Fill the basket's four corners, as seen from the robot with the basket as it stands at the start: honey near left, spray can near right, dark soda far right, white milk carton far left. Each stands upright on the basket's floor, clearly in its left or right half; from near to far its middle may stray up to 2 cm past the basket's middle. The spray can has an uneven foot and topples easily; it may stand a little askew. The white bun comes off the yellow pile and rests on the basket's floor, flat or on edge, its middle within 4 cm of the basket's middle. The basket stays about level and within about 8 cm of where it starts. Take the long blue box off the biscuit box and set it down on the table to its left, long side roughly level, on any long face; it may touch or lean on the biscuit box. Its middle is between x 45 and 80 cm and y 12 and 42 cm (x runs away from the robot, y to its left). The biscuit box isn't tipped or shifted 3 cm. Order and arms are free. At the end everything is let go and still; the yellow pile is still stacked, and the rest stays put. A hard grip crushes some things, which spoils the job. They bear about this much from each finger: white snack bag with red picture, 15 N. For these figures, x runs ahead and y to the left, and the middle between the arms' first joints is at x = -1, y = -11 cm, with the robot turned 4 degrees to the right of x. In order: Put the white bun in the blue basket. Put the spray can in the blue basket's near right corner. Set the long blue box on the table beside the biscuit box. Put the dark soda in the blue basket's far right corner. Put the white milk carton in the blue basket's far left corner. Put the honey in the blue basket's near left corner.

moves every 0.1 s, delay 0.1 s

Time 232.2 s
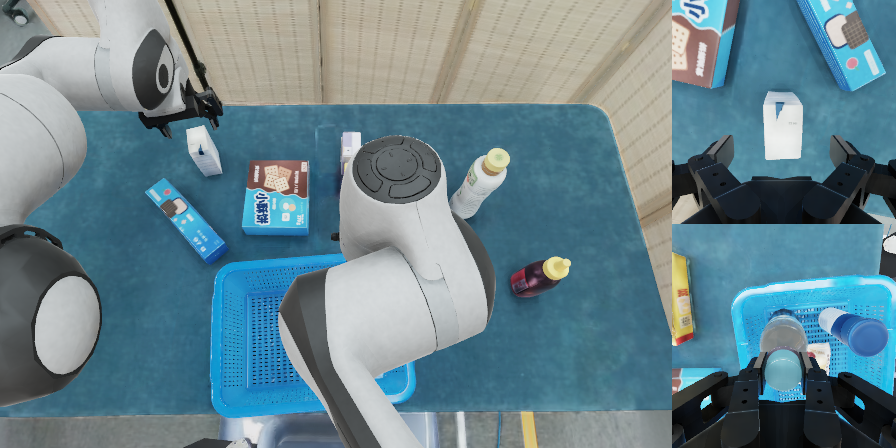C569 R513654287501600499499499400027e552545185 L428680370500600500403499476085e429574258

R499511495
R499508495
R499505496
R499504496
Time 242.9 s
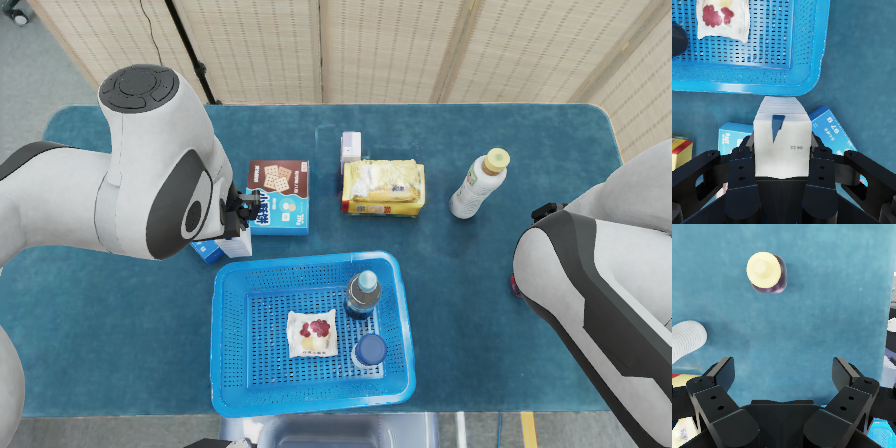C569 R579658293498600501495501400085e560545186 L457658310500600499401500487037e437546203

R546513514499497498500 L511494449501500501490
R547513514499497498500 L511499447
R552514515499498498500 L513503443501500501490
R544512513499498498500 L510504452
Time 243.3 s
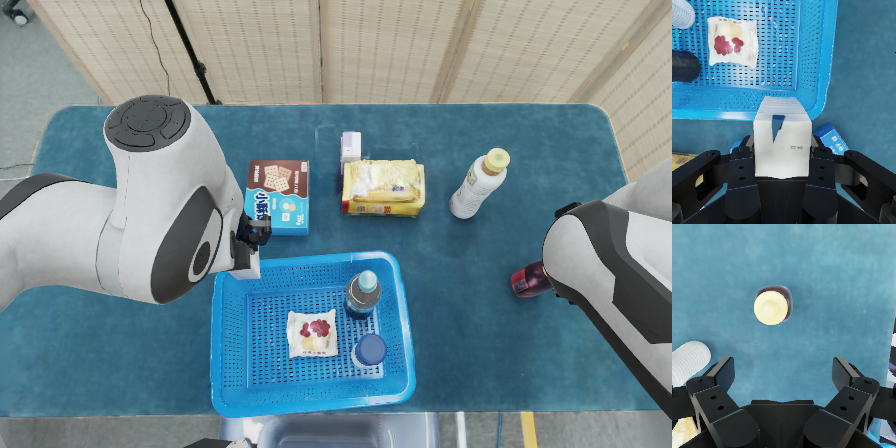C569 R592661294498600501496501400085e562546191 L463656297500600499401500489037e437546191

R532510512 L506516459
R519507510499498498500 L502529466501500500490
R511505509 L502541470
R509503508 L501536478
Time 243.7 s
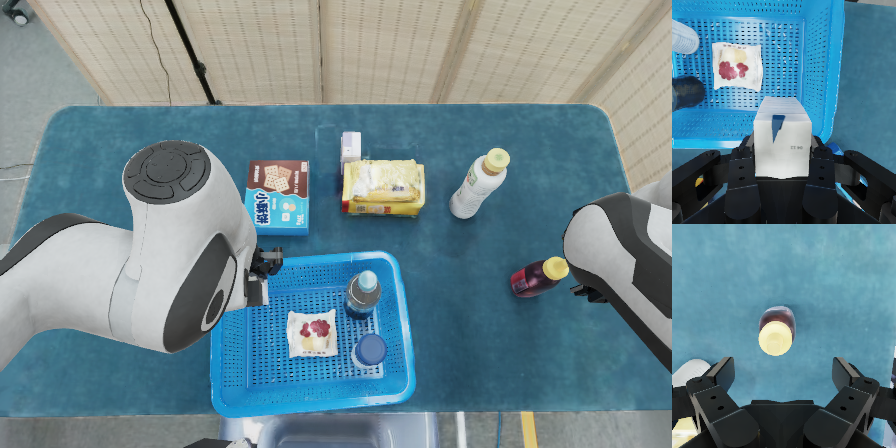C569 R599663295499600500496500400085e564546196 L466660287500600498400500490037e437546184

R508502508 L500540484
R508502508 L500543491
R508503507 L500549494
R507503505 L500545495
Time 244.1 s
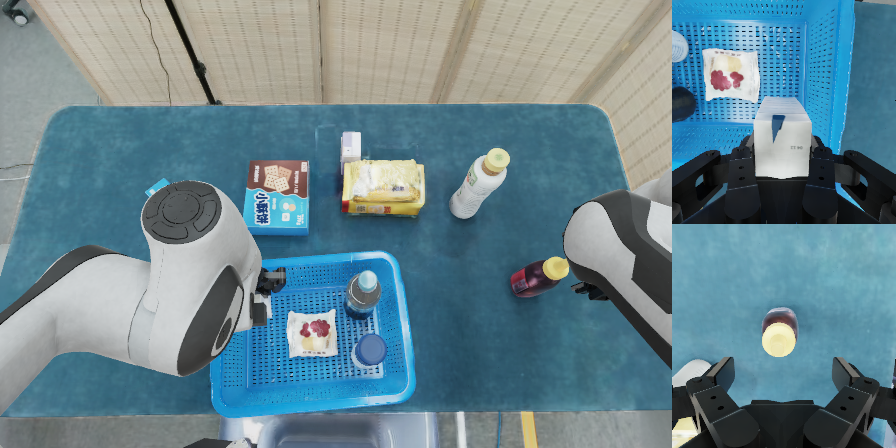C569 R600663297499600500497500400085e564546197 L466670284500600499400500491037e438546187

R505502502 L500542495
R504501500 L500536496
R502499499 L499532496
R501499498 L498528496
